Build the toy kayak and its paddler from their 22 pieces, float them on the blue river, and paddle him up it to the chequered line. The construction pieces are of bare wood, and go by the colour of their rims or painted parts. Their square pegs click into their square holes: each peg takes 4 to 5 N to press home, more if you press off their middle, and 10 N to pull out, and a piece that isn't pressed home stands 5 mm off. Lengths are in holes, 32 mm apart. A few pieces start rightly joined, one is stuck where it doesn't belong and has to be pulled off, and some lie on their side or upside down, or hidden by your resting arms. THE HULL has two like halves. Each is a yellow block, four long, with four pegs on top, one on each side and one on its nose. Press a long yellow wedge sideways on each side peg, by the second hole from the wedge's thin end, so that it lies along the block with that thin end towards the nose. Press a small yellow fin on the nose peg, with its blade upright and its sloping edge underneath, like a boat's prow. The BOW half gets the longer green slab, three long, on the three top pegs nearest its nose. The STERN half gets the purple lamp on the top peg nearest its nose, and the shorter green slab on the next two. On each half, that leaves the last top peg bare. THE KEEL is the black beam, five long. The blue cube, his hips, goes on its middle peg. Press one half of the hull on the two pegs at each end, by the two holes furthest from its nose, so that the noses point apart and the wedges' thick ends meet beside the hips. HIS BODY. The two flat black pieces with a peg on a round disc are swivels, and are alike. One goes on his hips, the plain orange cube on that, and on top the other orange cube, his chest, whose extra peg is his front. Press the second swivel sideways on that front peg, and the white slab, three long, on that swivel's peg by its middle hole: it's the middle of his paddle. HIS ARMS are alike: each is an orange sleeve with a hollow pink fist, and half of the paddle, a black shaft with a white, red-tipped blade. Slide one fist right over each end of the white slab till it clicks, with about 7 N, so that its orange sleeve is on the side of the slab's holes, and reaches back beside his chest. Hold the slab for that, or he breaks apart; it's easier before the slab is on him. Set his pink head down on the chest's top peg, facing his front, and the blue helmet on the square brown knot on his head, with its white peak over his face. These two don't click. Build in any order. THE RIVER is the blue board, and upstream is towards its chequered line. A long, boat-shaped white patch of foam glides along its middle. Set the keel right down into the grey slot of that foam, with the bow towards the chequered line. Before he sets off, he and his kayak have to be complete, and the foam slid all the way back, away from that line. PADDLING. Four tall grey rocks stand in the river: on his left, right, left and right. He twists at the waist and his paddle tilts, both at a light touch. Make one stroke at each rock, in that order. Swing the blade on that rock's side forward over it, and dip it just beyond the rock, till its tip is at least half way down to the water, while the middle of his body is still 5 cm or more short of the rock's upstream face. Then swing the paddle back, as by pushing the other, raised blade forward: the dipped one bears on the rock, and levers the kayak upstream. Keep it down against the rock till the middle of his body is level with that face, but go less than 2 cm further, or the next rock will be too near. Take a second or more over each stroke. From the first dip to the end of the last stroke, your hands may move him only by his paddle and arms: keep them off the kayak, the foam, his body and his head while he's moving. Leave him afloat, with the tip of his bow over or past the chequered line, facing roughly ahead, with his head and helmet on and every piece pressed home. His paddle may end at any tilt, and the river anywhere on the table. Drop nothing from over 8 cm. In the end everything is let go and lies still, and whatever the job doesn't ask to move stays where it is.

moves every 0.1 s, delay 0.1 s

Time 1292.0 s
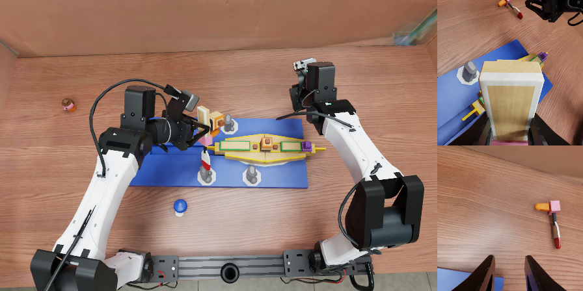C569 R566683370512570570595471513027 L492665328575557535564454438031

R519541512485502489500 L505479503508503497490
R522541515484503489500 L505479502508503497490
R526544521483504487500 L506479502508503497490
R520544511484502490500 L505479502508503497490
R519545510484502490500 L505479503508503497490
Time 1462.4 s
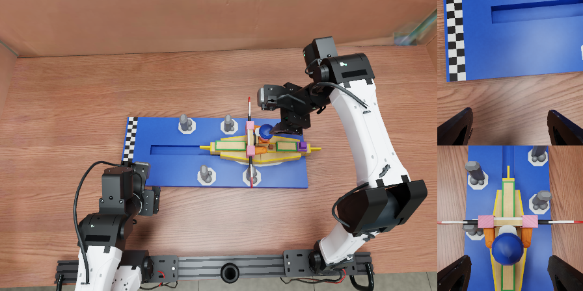C569 R534664331448586503503498600067 L450693293504587549599501490067

R501508501
R501509501498500499500
R501508502
R501505503
R501505503
R501505503
R501505503
R501505503
R501505503
R501504502
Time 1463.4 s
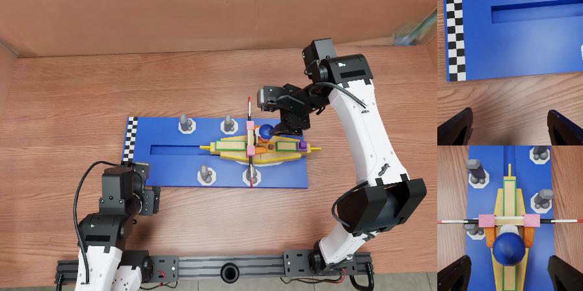C569 R534666331449586501503500600067 L450693293504587549599501490067

R501503502
hold
hold
hold
R513510500500500497488
R524519499500500494488
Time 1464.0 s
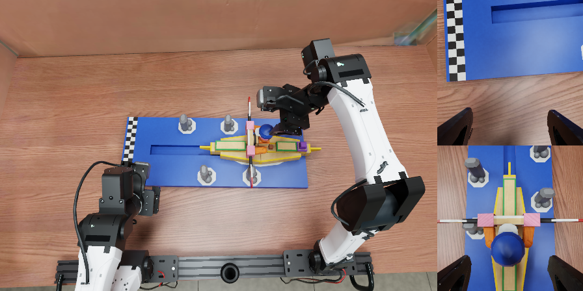C569 R535668331450587500503502600059 L450693293504587549599501490067

R529522498500499493493
R535521499502499492500
R537521499503499491500
R535518498503498491500
R536516498504498491500
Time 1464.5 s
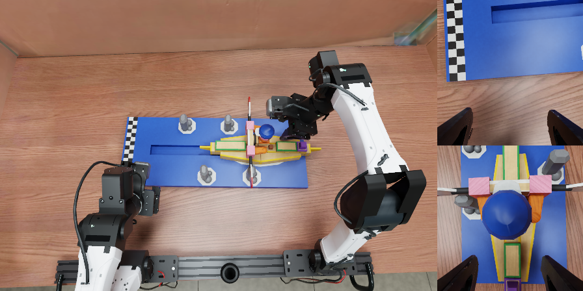C569 R546680330458591497504505600056 L450693293504587549599501490067

R538516498504498491500
R536515497504498491500
R536516498504498491500
R535516498504497491500
R533514497503498492500
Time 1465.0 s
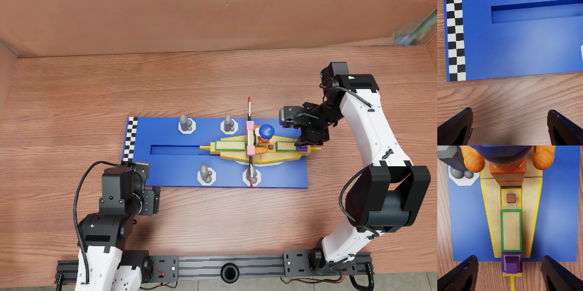C569 R559691330467595498505504600056 L450693293504587549599501490067

R527502498505499494500
R521490499506500496500
R513493500506499497500
R507498501505499498500
R503504499503498499500
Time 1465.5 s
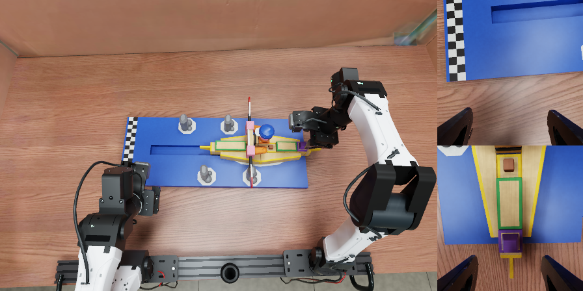C569 R565694330472596500505501600056 L450693293504587549599501490067

R502504498
R502503499
R502503499501498499500
R502503500
R502505500
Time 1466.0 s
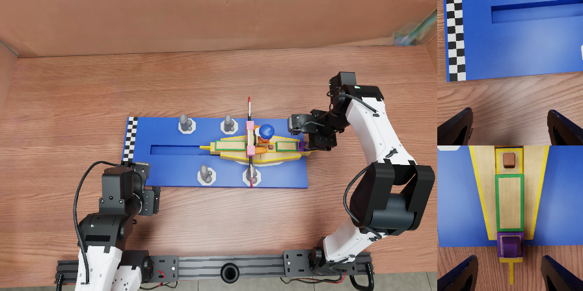C569 R565697330472596501505501600056 L450693293504587549599501490067

R501506499
R501504498
R501501499
hold
hold
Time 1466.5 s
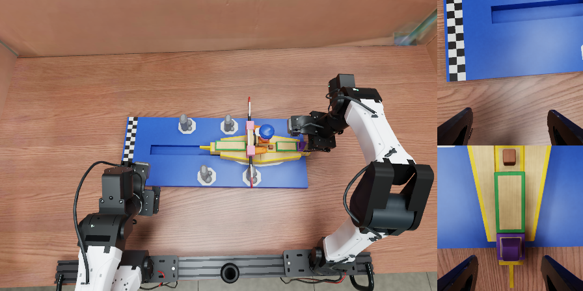C569 R565699330472596501505500600056 L450693293504587549599501490067

R501508500
R501516501500498500500
R501520498
R501514498
R502505498499500502500
R504499500501501503500
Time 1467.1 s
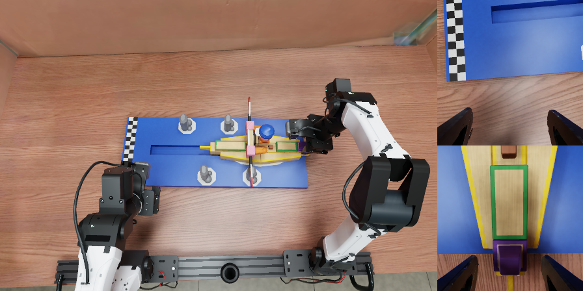C569 R565704329472596500504501600056 L450693293504587549599501490067

R503502500
R501505500500500502500
R499507500
R499508500500499501500
R498509499
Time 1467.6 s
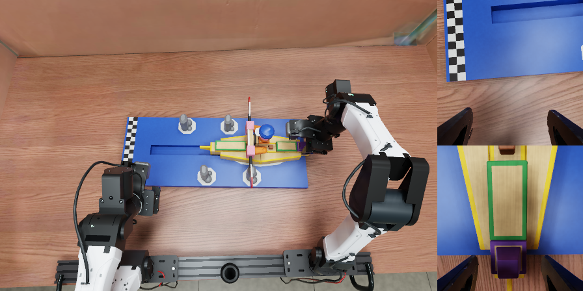C569 R566706330472596500504501600056 L450693293504587549599501490067

R498508498
R499506498
R499503499
hold
hold
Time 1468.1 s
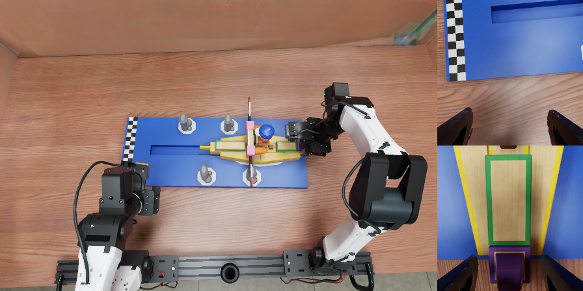C569 R566709329472596500504501600056 L450693293504587549599501490067

hold
hold
R499500500500499500462
R499500500500499500462
R499499500500499500482
R499499500500499500488
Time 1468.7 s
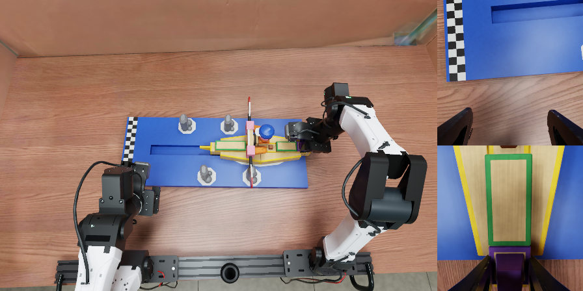C569 R566709329472596500504501600031 L450693293504587549599501490067

R499499500500499500488
R499499500500499500488
R503499500
R506499500
R508499501
R509499501
R511499501
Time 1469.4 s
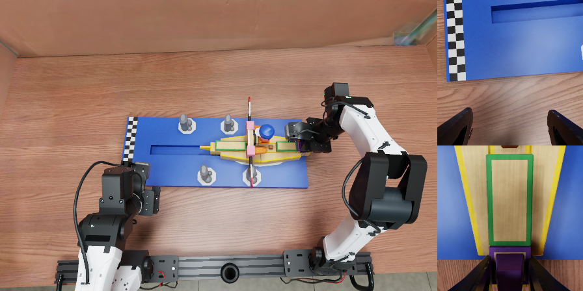C569 R566709329472596500503501600031 L450693293504587549599501490067

R512499501
R512499501
R509499501
R507499501
R505499502
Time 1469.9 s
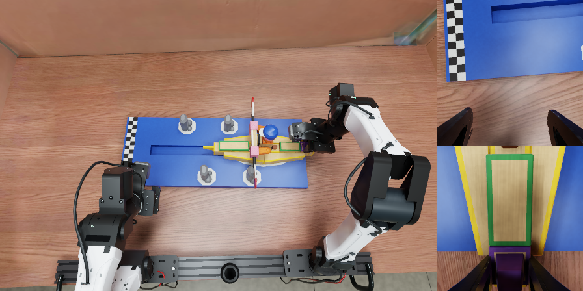C569 R569709329472596501503500600031 L450693293504587549599501490067

R505499502
R505499502
R505499501
R505499501
R504499501
R503499501
R503499501
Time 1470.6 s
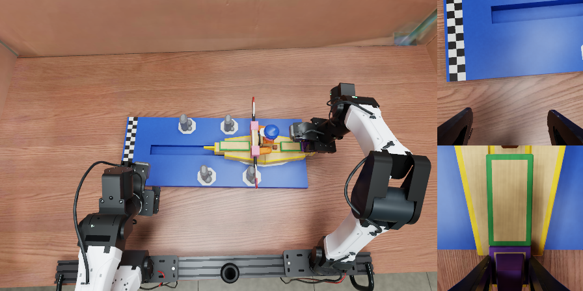C569 R569709329472596500503501600031 L450693293504587549599501490067

R502499501
hold
hold
hold
R501499501501500500528
R501499501501500500528
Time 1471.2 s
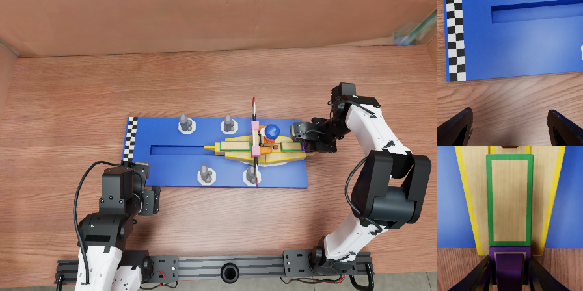C569 R570709329472596500502501600048 L450693293504587549599501490067

R500499501500501500517
hold
R500499501
R500498502
R501479506504502500500
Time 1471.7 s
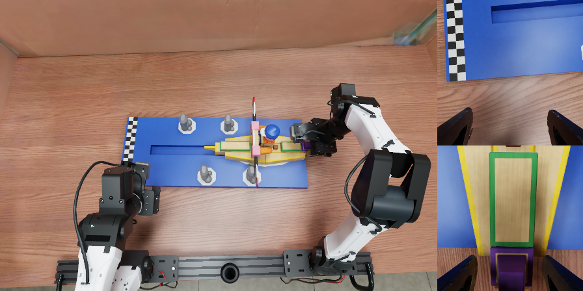C569 R570709329472596498501502600057 L450693293504587549599501490067

R501461510506502499500
R503448513509502499500
R504442515512503499500
R504440512513503500500
R504441511513503500500
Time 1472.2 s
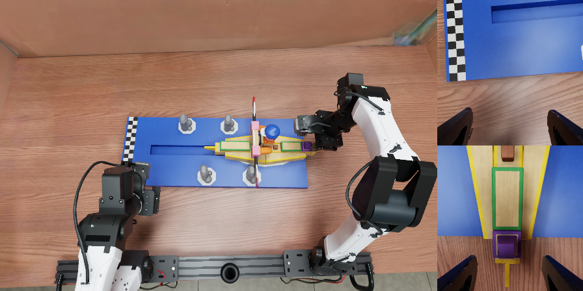C569 R571693331472596503502497600057 L450693293504587549599501490067

R501457508510503501500
R499472506508502501500
R497489501504502501500
R497496499502502501500
R496499498501501501500
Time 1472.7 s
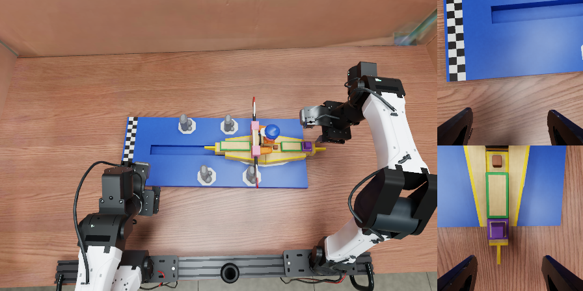C569 R571688332472596507502493600057 L450693293504587549599501490067

R496502497499501501500
R495505496
R495507495498501500500
R495510495497501500500
R496510496497501500500
R496509496
R496507497
R496504497
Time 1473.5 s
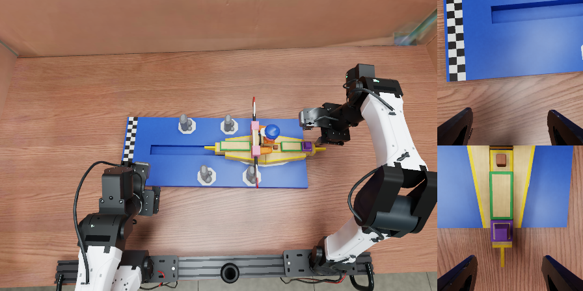C569 R571690331472596504502496600057 L450693293504587549599501490067

R496504498
R496504498
R496504498
R496504498
R496504498
R497503498
R498501498
hold
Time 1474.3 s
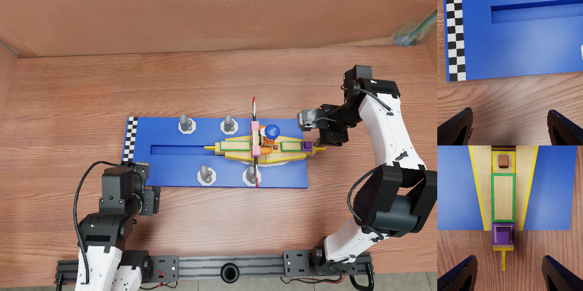C569 R570691331472596503502497600057 L450693293504587549599501490067

hold
hold
hold
hold
hold
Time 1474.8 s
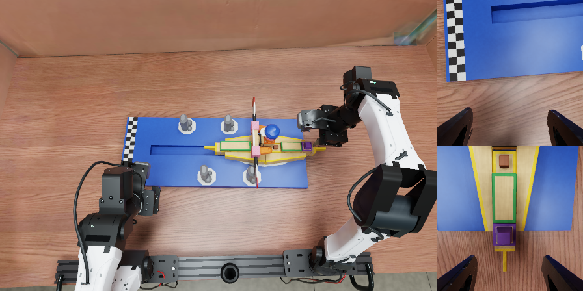C569 R570692331472596503503497600057 L450693293504587549599501490067

R500498500
R500498500
R491492489501500504460 L507497503500505498460
R483486478500501508460 L513493507499511496460
R476480473501501511464 L518490510499515494460
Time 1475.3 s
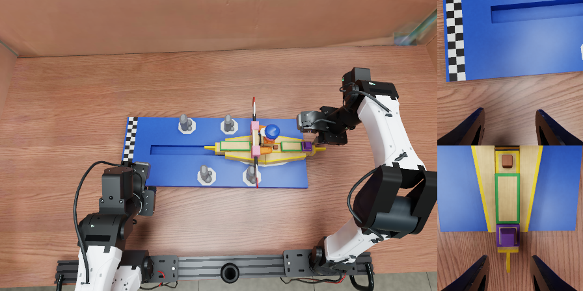C569 R569690327470595503503498600011 L451693294508588547599499486021

R471482470501501515482 L523486512500518492472
R468488466500501517500 L524484512501519491486
R467493466499501517500 L523483512501519491500
R466496467500501517500 L523483512501519491500
R466499468500502518500 L524483511501519491500
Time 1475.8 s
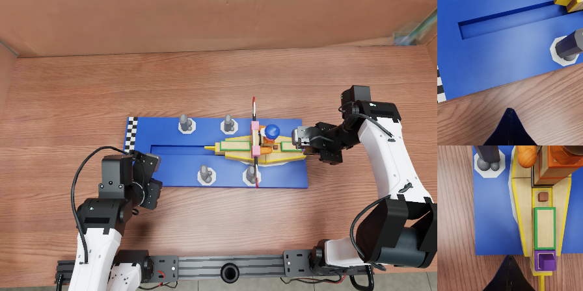C569 R559688314457590503505499600000 L458690298523588542594491467000

R467500469500502518500 L524483511501519491500
R467505471499502518500 L524484511501519491500
R468509472499502517500 L525482511501520491500
R470511473499502516500 L525483511501519491500
R477499482501501514500 L528481512502522489500
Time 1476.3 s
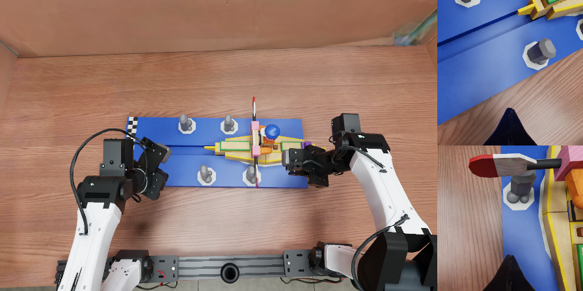C569 R548694300441581504506500600000 L466686303540586531583480448000

R483486492504501512500 L532479513501525488500
R476491503502501508500 L535477514501527487500
R467503507497501505500 L537476515502528486500
R474507502493502504500 L537476514503529486500
R487506498491504504500 L537476514503529485500
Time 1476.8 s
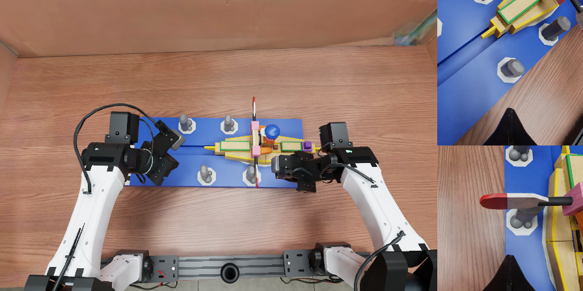C569 R539694300437578505506498600000 L477680309558581512561467428000

R496502498494503503500 L537476514503529485500
R496500500497501503500 L536476515504528484500
R496500500498500503500 L536476515504528484500
R496499500498500503500 L534478514504526484500
R496499500498500503500 L527483511505520486500
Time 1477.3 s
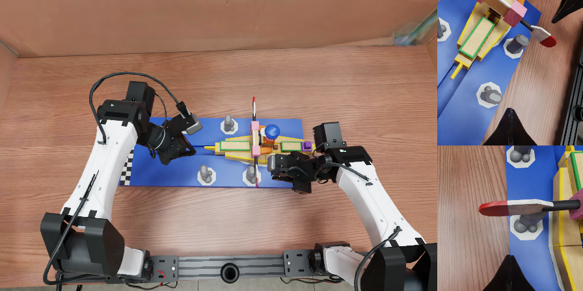C569 R539694300437578505508500600000 L487674315568572491532459415000

R496499500498500503500 L519485506505512487500
R497499499498500503500 L515486502504507488500
R497499500498500503500 L512493502503505491500
R497499500499500503500 L509501502501505494500
R497499500499500503500 L507507502500505495500
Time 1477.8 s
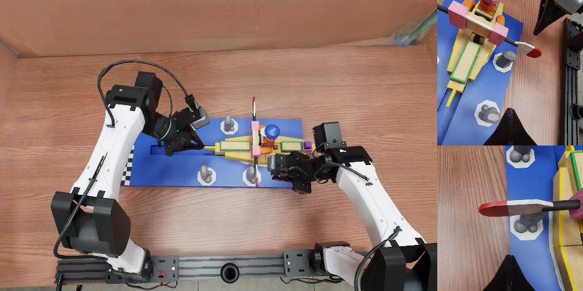C569 R539694300437578505508500600000 L491672316573567486520459411000

R497500499498500503500 L506508502500504496500
R497499500498500503500 L506507501500504496500
R497499500499500503500 L506508500500504497500
R497499500499500503500 L506510500500504497500
R497499500498500503500 L505511500499504497500
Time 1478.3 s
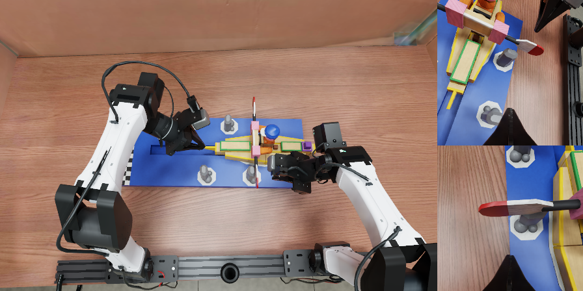C569 R539694300437578505508500600000 L491675317573567485517461410000

R497499499498500503500 L505509498499503497500
R497499500499500503500 L504507498498502497500
R497499500499500503500 L504504498498502497500
R497499499498500503500 L504503498498502497500
R497499499498499503500 L504503498498502497500
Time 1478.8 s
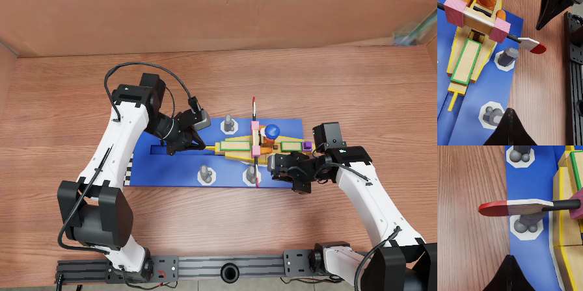C569 R539694300437578505508500600000 L491676318573567484516461409000

R497499500499499503500 L505502499499501497500
R497499500499499503500 L505502499499501497500
R497499500499499503500 L504502498498501497500
R497499500499499503500 L504502497498501497500
R497499500499499503500 L504502498498501497500
R497498500 L504502497498501497500
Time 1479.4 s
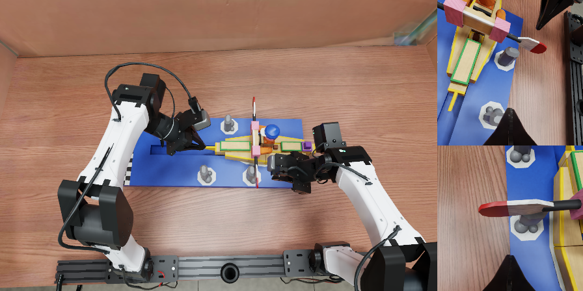C569 R539694300437577504508501600000 L491676318573567484516461409000

R498498500 L504502498498501497500
R499498500 L504502498498501497500
L504502497498501497500
L504502498498501497500
L504502498498501497500
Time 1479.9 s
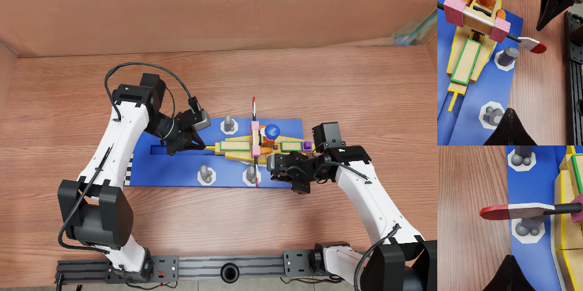C569 R538694300435576504508501600000 L491676318573567484516461409000

L504502498498501497500
L504502497498501497500
L504502498498501497500
L504502498498501498500
L504502498
L504501498
L504501498
L504501498
L504501498
R487502501 L504501498
R474504501 L503501499
